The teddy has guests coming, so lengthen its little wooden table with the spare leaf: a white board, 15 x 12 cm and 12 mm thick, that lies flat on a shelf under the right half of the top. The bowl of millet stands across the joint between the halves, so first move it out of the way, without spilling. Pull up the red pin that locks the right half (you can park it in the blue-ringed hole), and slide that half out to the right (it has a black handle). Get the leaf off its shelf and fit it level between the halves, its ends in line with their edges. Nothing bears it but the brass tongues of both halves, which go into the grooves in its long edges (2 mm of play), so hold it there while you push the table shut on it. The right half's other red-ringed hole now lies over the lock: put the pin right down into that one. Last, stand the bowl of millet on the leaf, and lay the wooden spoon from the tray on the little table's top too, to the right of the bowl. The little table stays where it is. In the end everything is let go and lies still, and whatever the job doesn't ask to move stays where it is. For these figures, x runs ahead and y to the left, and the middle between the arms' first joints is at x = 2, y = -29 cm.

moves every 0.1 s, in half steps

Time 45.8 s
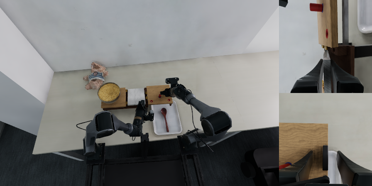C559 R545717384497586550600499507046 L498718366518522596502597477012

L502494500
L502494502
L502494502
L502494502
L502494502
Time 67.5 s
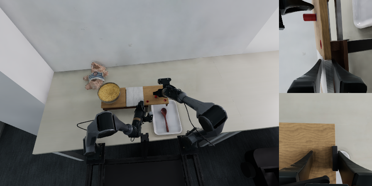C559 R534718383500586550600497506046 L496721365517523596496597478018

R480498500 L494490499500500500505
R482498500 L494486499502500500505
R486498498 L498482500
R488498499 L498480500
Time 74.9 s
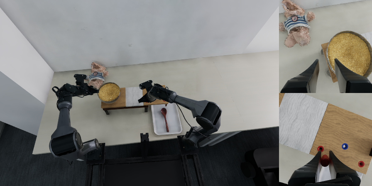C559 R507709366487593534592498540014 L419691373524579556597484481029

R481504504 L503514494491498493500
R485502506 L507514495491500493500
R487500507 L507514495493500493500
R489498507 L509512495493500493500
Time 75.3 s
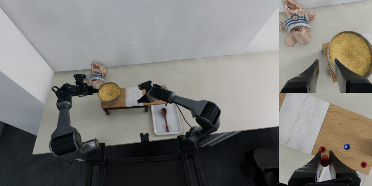C559 R506709366487593534592498540014 L419691373524580556597484482029

R491498507 L509512495493502493500
R491498507 L509510495493502493500
R491498505 L506506497494500495500
R491498505 L504502498
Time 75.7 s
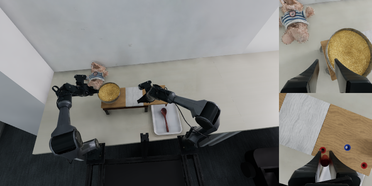C559 R505710366486593535592499540014 L419693372526581552597481482029

R493498505
R496496504
R496496502
R498496502
R498496502
hold
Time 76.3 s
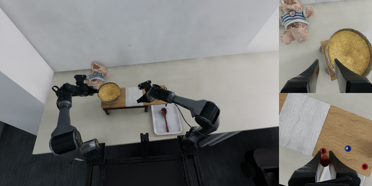C559 R505710367486593535592499540014 L420693372526581552597480483029

hold
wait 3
R498502502 L503502506
R495502506 L507506511
R496502504 L510512517502502500500
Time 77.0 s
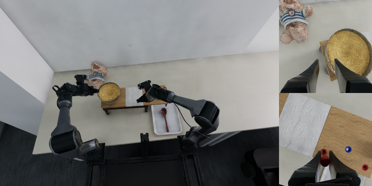C559 R504710367486592535592499540014 L420693373527581552596479483029

R498502502 L511516523
R500506500 L513528530
R500510500 L514540532
R500518500 L514550534
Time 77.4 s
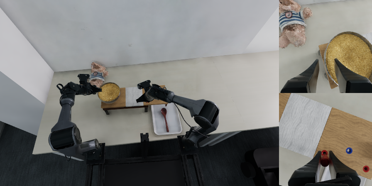C559 R504710368485592536592500540014 L423697377527581552596480482029

R502526498 L514554534
R504532496 L513546530
R504536496 L510536521
R504538498 L505520513
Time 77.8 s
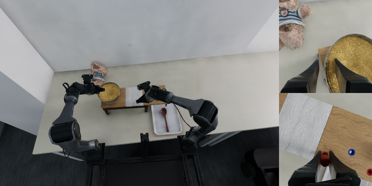C559 R503713368485592536592500540014 L425704382527581552596479483029

R504542498 L502512504
R504538498 L502508500502502502471
R504532498 L502508500500502502471
R506522499 L500508500500502504486
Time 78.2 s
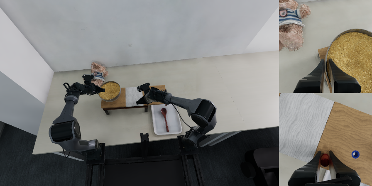C559 R503717368485592536592499540014 L425705382527581552596480481007

R504516496 L500504500500500502494
R504512496 L502496500502500500494
R506512497 L502490500500500500494
R504512496 L500482500
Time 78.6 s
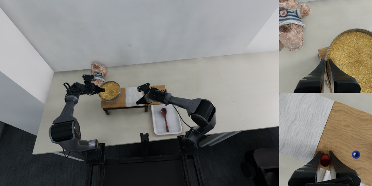C559 R503718368485592536592499540014 L425705382527581552596480481007

R504512496 L502476500
R504510496 L502472500
R504510496 L502466502
R504510496 L502466504
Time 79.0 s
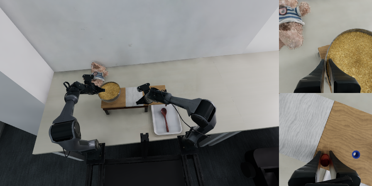C559 R503718368485592536592499540014 L424704381526583549596481481007

R504510496 L501460506506498499494
R504510496 L501456508508498499494
R504510496 L501458510508498499494
R504510496 L503460510508498497494
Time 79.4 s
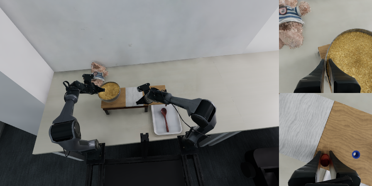C559 R503718368485592536592499540014 L424704381526584548596481481007

R504510496 L503462508508496497494
R504510496 L503464508508496497494
R504510496 L503464510508498497494
R504510496 L501464510510498499494
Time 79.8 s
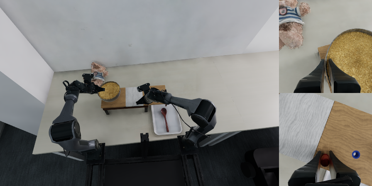C559 R503718368485592536592499540014 L424702381526583549596481481007

R504510496 L501468508508498499494
R504510496 L502478504506498499494
R504510496 L502488502
R504510496 L502496500
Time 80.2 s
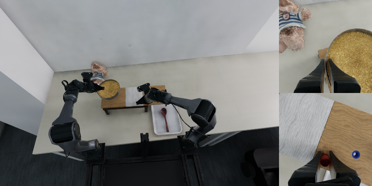C559 R503718368485592536592499540014 L424699382526582551596481481007

R504510496
R504510496
R502502498 L516498504500504498494
R500494500 L530498505500506498494
R500492500498500498523 L555498510500512500494
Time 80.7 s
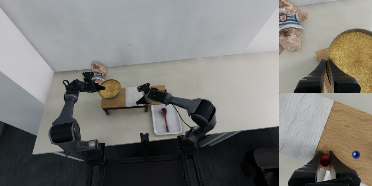C559 R503718368485592536592499540016 L428698382528581551596481479007

R500490500498500498523 L573502514500516500494
R500490498498500500516 L557504515500514500494
R505482489498500500505 L554508518500514502494
R510472479 L560508523500516504494
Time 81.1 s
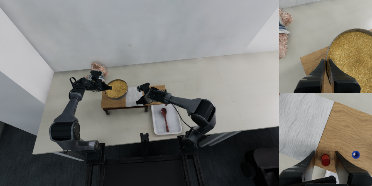C559 R503717368485592536592499540037 L440698383534581547593479469007

R510472479 L548506520502512504494
R514458465498500500506 L554506520502512502494
R517446454498502500506 L562506523502514502494
R515452457 L550506522502512504494
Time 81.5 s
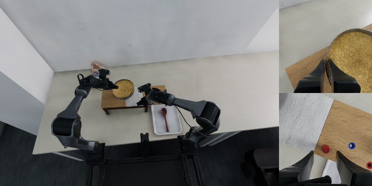C559 R505711363486592536591498541043 L451698385538581544590479461007

R496468447494506499500 L554504522502512504494
R477482435490510499500 L558504523504514504494
R477488441490512499500 L550504522504512502494
R494506447488516497500 L552508520504512502494
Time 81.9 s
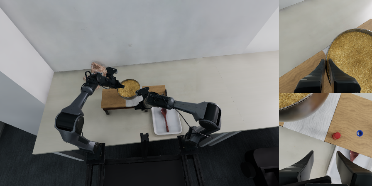C559 R501709353486594533593500537043 L460699387541582540586479453007

R514524451485518494500 L556512523504514502494
R542536467485518492500 L546516521504510502494
R567546478483516492500 L530520518504506502494
R580544487485514492500 L516520516504504502494
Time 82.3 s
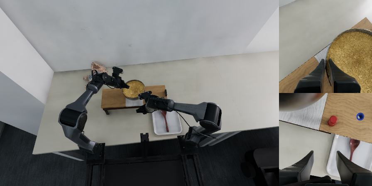C559 R508715349493596527596499529043 L468701388544582537583479448007

R581538495488512497495 L506518515
R579536499490510499495 L500520514
R578538501490510499500 L499520512
R557526498492506499500 L499518510
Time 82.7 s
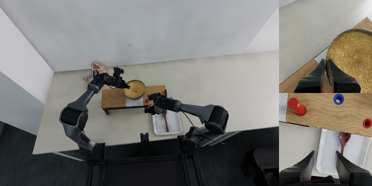C559 R521722349497598522597499522039 L469703389544582538583480447007

R557526498492506499500 L497520506
R564530499490508501500 L497518506
R576536501490510499500 L497518506
R557526496492506499500 L497516506
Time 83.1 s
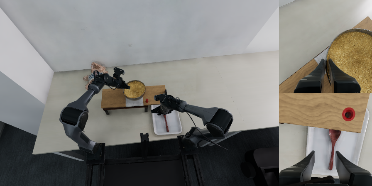C559 R531728349498599517598498517039 L469704389544582538583480447007

R551524498492504499495 L497514506
R551524498492506501495 L498512504
R539516496494504501500 L498512504
R519508494 L497512506
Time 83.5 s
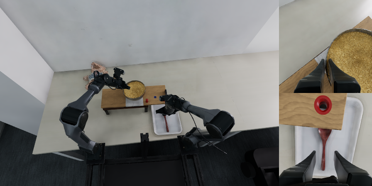C559 R538731350499599514599499515035 L469704390544582538583480447007

R506500497 L498510504502500502520
R502498496 L498506502500500502520
R502498496 L498506502500500502513
R503498494 L492514497
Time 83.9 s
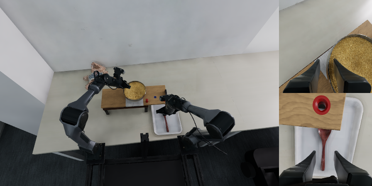C559 R538731350499599514599499515035 L470703391545580540583479448025

R503498494 L493516495497502506500
R502498496 L493514495497502506500
L494514495498502504500
L494512495
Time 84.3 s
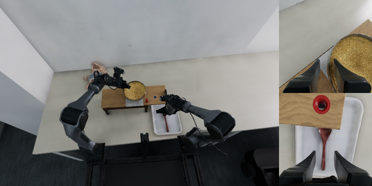C559 R538731350498599514599500515035 L469703391544580540583480448025

L489498489
L482482482
L471458470
L460440461
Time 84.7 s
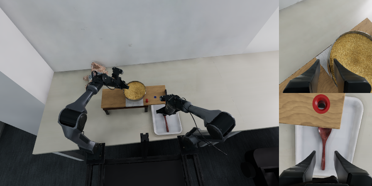C559 R539731349498599514599500515035 L466700388544581539583480448025

L466446466
L463452472498502500510
L460458477500502500510
L460460479
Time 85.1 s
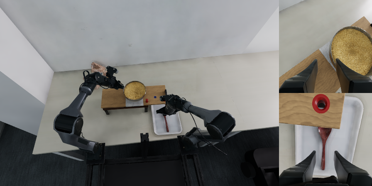C559 R539731349498599514599500515035 L459694384543582538583480448034

L468462482
L478468485
L483472488500502498506
L487474490500502498506
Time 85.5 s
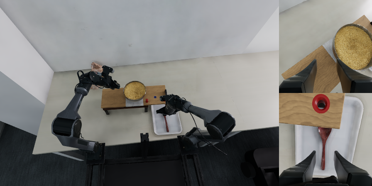C559 R539731349498599514599500515035 L455691382543582538583481448038

L489476491
L489476491
L489478491
L491476491
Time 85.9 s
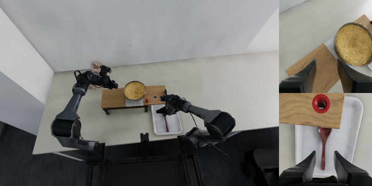C559 R539731349498599514599500515035 L452689381542582538584481448040

L495478493
L500482496
L502484496
L504486496
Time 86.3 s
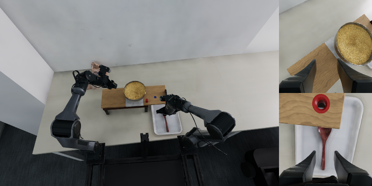C559 R539731349498599514599500515035 L451689381542582538583481448040

L504486496
L504486496
L504488496
L502492498
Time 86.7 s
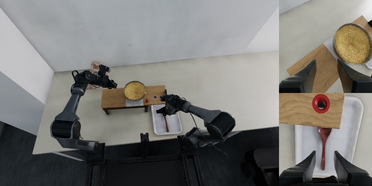C559 R539731349498599514599500515035 L452687380544581538583480448040

hold
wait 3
R500512486500502500500
R499524470500504500500
R500532462500506500495
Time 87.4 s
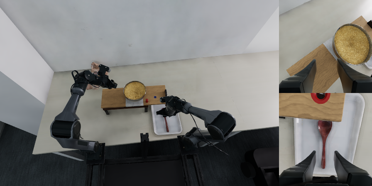C559 R539733346499599513599500513034 L452687380544581538583480447040

R502532464502506500495
R500540482
R498550498
R497566508
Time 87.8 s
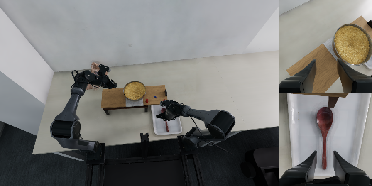C559 R539739343499599514599500511031 L452687380544581538583480447040

R499576510
R501568510
R501558508
R499540506
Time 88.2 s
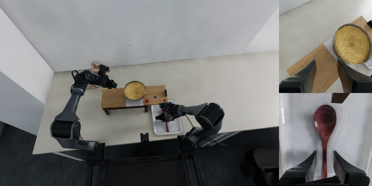C559 R538749345499599514599500511031 L452687380544581538583480447040

R502530502
R504518498
R504514496
R505510494
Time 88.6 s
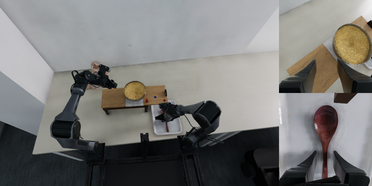C559 R538751346498599515599500511031 L452687380544581538583480447040

R505510494
R505508494498500498470
R505508494498500498470
R504506496498498498485
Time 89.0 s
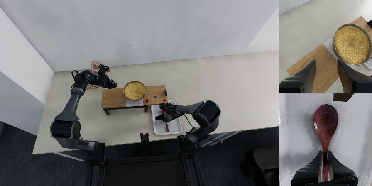C559 R538751346499599515599500511010 L452687380544581538583480447040

R502506496498498498491
R502504496498498498491
R502504496498500498491
R502506496
R502506496
R502490496
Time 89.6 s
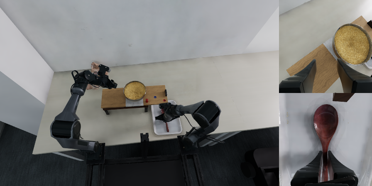C559 R538751346499599515599500511010 L452687380544581538583480447040

R503476494
R503446494
R498418500
R494422501
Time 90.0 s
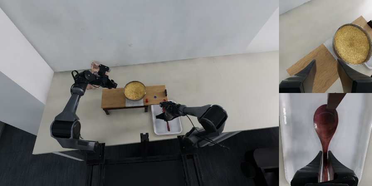C559 R539744346500599514599499511010 L452687380544581538583480447040

R496436500
R496462498
R496476500
R494486501
